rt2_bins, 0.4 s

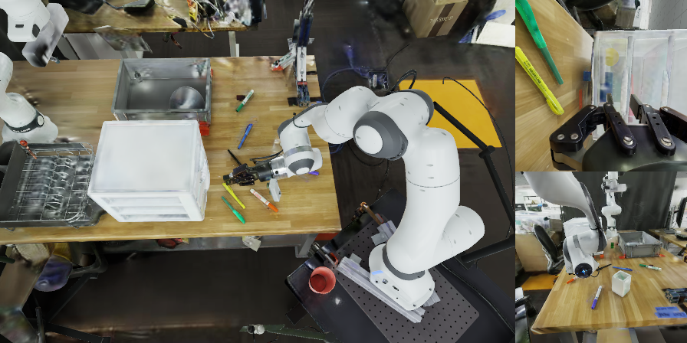R 576 256 113, 45 88 -18, 12 14 98, 33. Camera 114 499 1229, 34 -28 -90, -62 -78 1

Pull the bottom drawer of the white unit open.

0 128 128 128 128 128 129 159
